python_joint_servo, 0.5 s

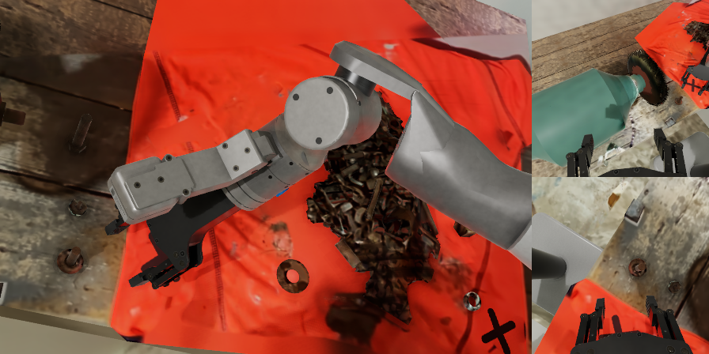R joints 89 10 -104 -76 41 18 59, 346 125 44, -28 43 -86, 82 57 2, 50. L joints 72 45 -110 -123 -59 59 -64, 256 433 298, 75 -32 -58, -38 -92 2, 72. Camera 76 237 727, 48 -30 -83, 9 -92 38
right.servo_j([1.552, 0.175, -1.811, -1.329, 0.715, 0.307, 1.034])
right.gripper.move(0.050)
left.servo_j([1.264, 0.793, -1.913, -2.144, -1.031, 1.035, -1.118])
left.gripper.move(0.072)

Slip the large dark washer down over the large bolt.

right.servo_j([1.671, 0.404, -1.954, -1.366, 0.597, -0.120, 1.209])
right.gripper.move(0.051)
